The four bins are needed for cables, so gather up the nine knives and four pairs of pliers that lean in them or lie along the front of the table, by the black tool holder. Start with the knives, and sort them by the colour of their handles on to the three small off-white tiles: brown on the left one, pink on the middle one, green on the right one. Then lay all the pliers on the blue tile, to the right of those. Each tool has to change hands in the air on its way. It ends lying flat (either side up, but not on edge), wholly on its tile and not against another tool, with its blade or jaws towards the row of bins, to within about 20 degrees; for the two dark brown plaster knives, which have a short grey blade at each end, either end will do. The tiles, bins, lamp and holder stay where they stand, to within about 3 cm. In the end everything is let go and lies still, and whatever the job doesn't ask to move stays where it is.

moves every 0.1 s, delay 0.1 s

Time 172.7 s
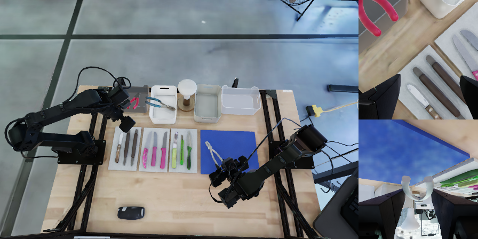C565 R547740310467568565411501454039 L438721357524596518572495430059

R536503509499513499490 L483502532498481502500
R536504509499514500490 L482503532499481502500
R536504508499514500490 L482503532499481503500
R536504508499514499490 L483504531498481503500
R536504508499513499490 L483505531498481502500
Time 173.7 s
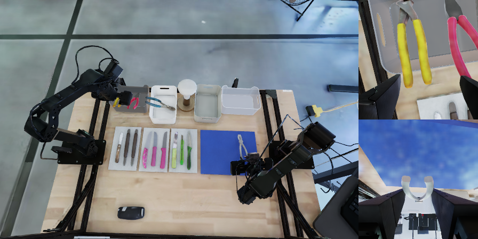C565 R577743317494570571400501491039 L424725383505598521598499478059

R510503503500504500490 L497506507500494500500
R511503503499504500490 L496508506499494501500
R511503502500504500490 L496509505499494501500
R509503502500504500490 L497507504499495501500
R507502502500503500490 L498506503500496501500
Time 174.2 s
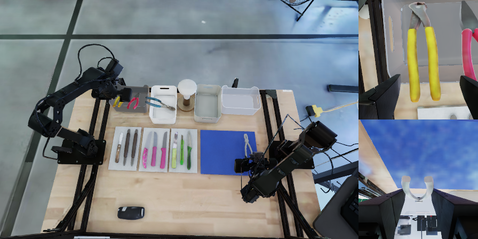C565 R582744318499571571400501498039 L423728386502598521599501488059

R506502502 L498505503500497501500
R505502501500502500490 L498504503500497500500
R505502501 L498504502499497500500
R505502501500503499490 L498505502499497501500
R505501501 L499505502
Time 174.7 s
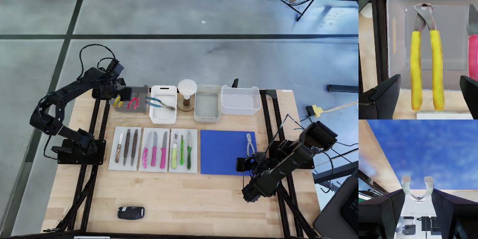C565 R585745319502571571400501502039 L422730388500598520600501494059

R503500501 L499502501
hold
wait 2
R500508500 L500510503501499499500
R500516500 L500520505
R500519499500500501490 L500523505500498498500
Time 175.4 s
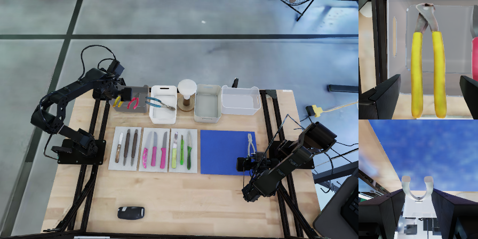C565 R586747319504571571400502503039 L421733389500598521600502495059

R500516500 L500520505
R500511500 L500514503
R500508500 L501510502
R500505500 L501506501
R500503500 L500503501
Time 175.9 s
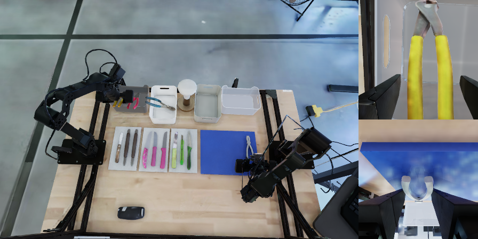C565 R586754319503571571400501504039 L422741390501598521600500497059

R500501501500501500514 L499502500500500500460
R500500501500501500509 L500501500501500500460
R500500500500500500507 L500501499500500500460
L500501499500500500460
L500501500500500500460
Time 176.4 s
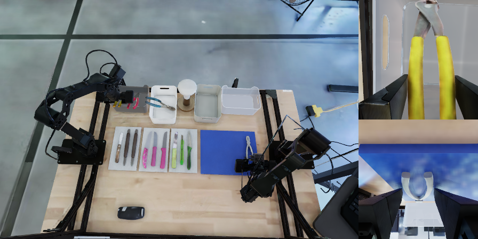C565 R586754319503571571400501504047 L422741391501598522600500497045

L500500500500500500460
R498483501500498500522 L499481495
R497466502500496500522 L500462491
R490467504500491500514 L501456491
R483478506500487500500 L500461492
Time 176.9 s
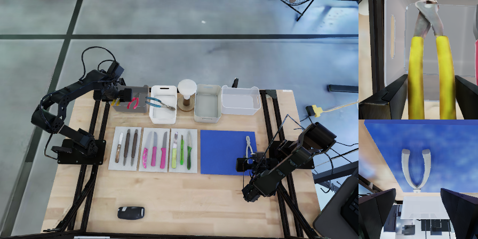C565 R585746320500570571400501500068 L422732388501598521600500496045

R483486506500488500500 L499468495
R479485507500486500500 L507472492501504499490
R475482509500483500500 L515474488503508497490
R472480510500481499500 L524480485505513496490
R472481510500481500500 L529489484505516496490
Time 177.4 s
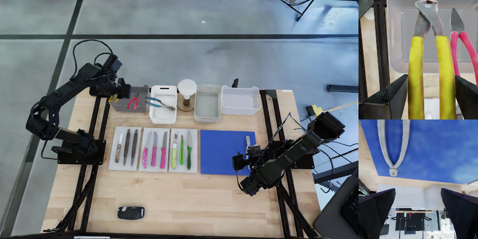C565 R574737323482571568403501474068 L425718384505597524599498489045

R471482510501481500500 L532495482505517496490
R471482510501481500500 L532495482505516495490
R471482511500482500500 L532495483505516495490
R472483511500482499500 L532496482505516495490
R471484510500481499500 L532496482506516495490
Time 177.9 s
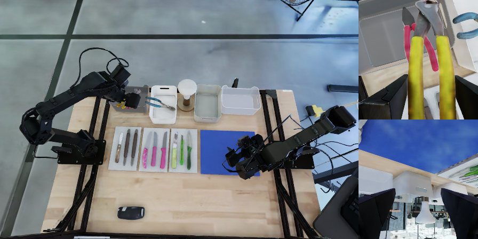C565 R560728329462571559417502444068 L441715375520594528592492461045

R471483510500481499500 L532497482506516495490
R471483510500481500500 L533497482506516496490
R471483510500481500500 L532497482505516496490
R470483509500480500500 L532497482505516495490
R470483509500480500500 L532498482505516495490
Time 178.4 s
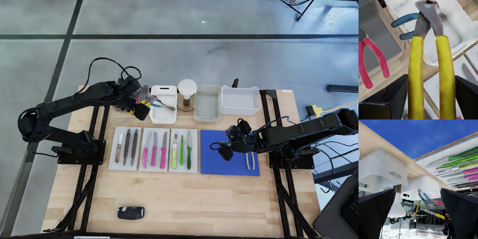C565 R545721334446572543440502420068 L456714366535589529577490436045

R471484509500480500500 L532498481506517496490
R470484509500481500500 L532498481506517496490
R470484509501481499500 L532498481505516496490
R470484508501480499500 L532497482505516495490
R470484509500480500500 L532497482506516495490
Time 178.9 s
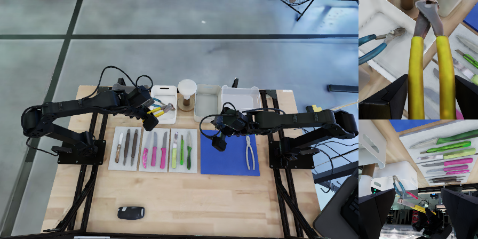C565 R530713339435573523469502405068 L472713357549583524555492417045

R470485508500480500500 L532498481506516495490
R482491504500488500500 L520498488503510497490
R485492504500489500500 L517498490503509498490
R483492505500489499500 L519498490503509497490
R481491506500488500500 L520498488503510497490
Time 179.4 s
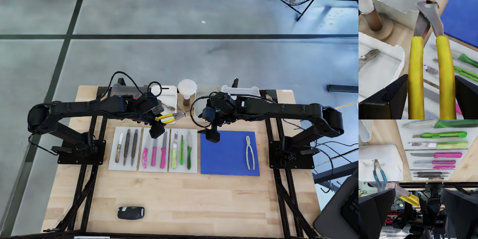C565 R519708343432573505495502400068 L484713350559579518535496406045

R489496502500493500500 L512498493502506498490
R492497502500494500500 L509498495502505498490
R491497502500494500500 L510499495502505498490
R490497502500494500500 L510499494502505499490
R492498501500495500500 L509498494501504499490
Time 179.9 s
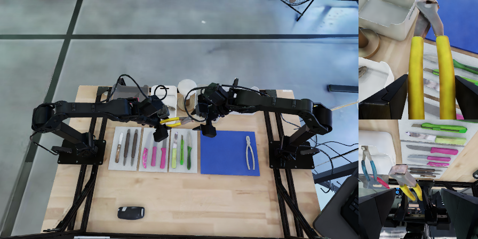C565 R513706344432573496508501400068 L490713346563576514524498403045

R494498501500496500500 L508498496501503498490
R495499501500496500500 L506499497501503499490
R495498501 L505499497
R495498501500497500500 L505499497500502499490
R496498501 L505499497500502499490
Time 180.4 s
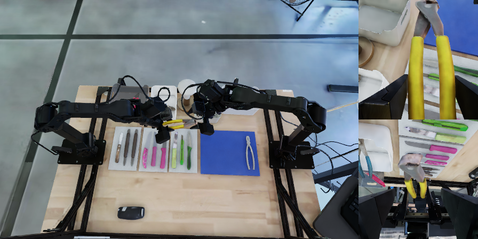C565 R510705345432573491514501401068 L493713344565575512519499402045

R496499501500497500500 L504499498501503499490
R498500501 L503499499
hold
hold
hold
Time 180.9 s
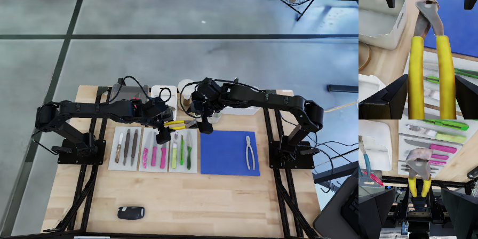C565 R509705346433573489517501401068 L494713344566575511516500401045

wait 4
R492507498
R484514497501500501500
R482517497
R485514498
R490510498
R493507499
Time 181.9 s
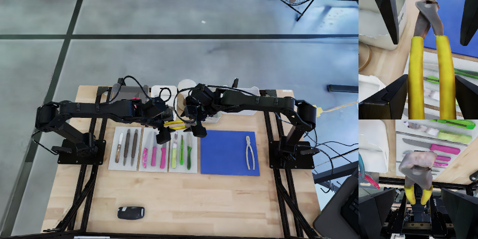C565 R502711344432573489517502402068 L494712344566574511516500401045

R496503500
R498501501
R500500501501500500460
R500499500501500500460
R500500501501500500460
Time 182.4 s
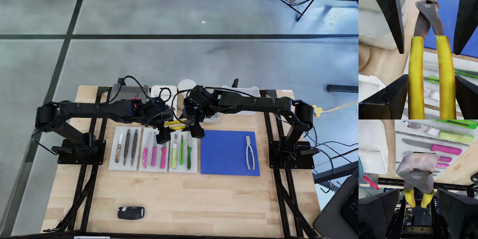C565 R501713344432573490517502402049 L494712343566574511516500401045

R500499501500500500460
R499499500500500500460
R499500500500500500460
L500500500500500500526
L500500499500500500526
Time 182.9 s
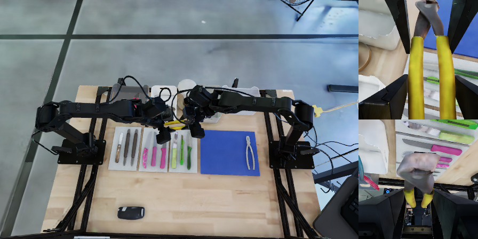C565 R501713344433573490517502402042 L494712344566574511516500401045

L500500500500500500523
L500500500500500500505
hold
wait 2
L490491498
L481479496
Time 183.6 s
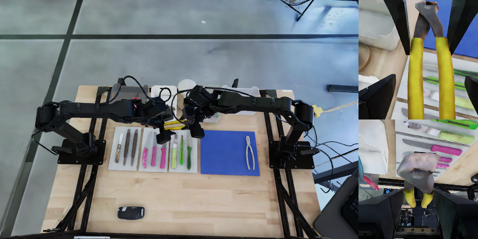C565 R501713344433573490517502402042 L494712343566574511516500401069

R514505498500493500490 L475479501499496501500
R526511495501486499490 L474485507497491502500
R532514493501482499490 L474496516495486504500
R532514492501482499490 L474502521494483505500
R532514492501482499490 L474506524493482505500
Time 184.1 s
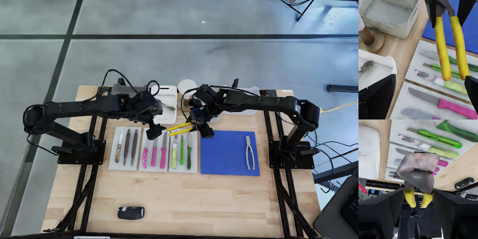C565 R511717342436574478535503406042 L482705347562577516529496405069

R531514492501482499490 L474506524493482504500
R531514492501482499490 L475508525494483504500
R532515492500482499490 L475509524494483505500
R532515492500482499490 L475510524494482505500
R532515492501482499490 L475510524493482505500
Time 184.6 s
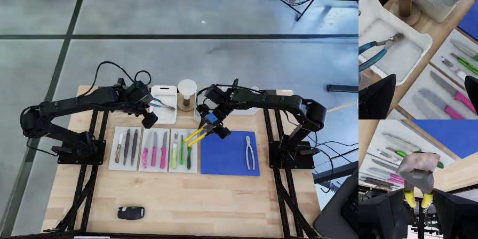C565 R526723338447575460562503422042 L470708359549584525558490419069

R532515492501483499490 L475511524493482505500
R532515492500483499490 L476511524493482505500
R532515492500482499490 L476512524494482505500
R532515492501482499490 L476512523494483505500
R532516493501482499490 L476513523493483505500
